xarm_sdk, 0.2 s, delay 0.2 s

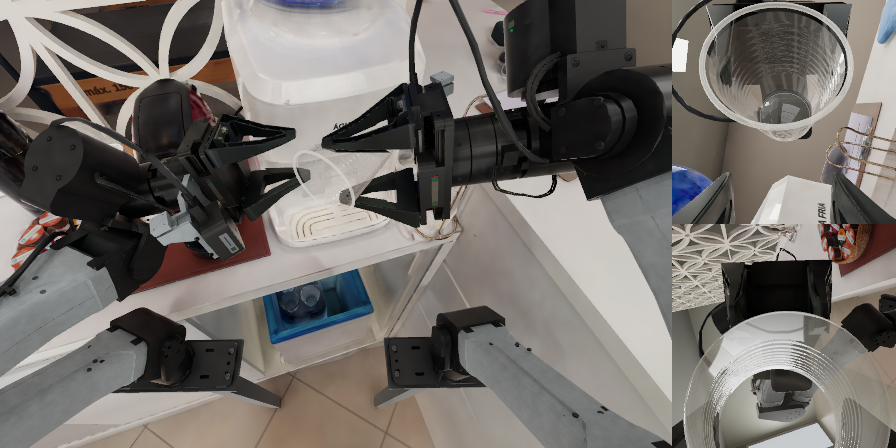R 110 -50 364, 5 97 -24, -16 -23 -96, 62. L 145 7 345, 6 -97 22, -15 -22 -96, 49. Camera -89 -38 571, 55 -1 -83, -1 -100 0
right.set_servo_cartesian([109.8, -50.1, 364.2, -104.2, 8.4, -5.3])
right.set_gripper_position(535)
left.set_servo_cartesian([145.1, 7.1, 344.9, -77.4, -9.0, -178.3])
left.set_gripper_position(424)

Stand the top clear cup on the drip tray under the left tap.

right.set_servo_cartesian([108.2, -35.2, 376.2, -104.6, 9.0, -2.5])
right.set_gripper_position(526)
left.set_servo_cartesian([139.4, 4.4, 359.9, -76.0, -8.6, -182.3])
left.set_gripper_position(606)
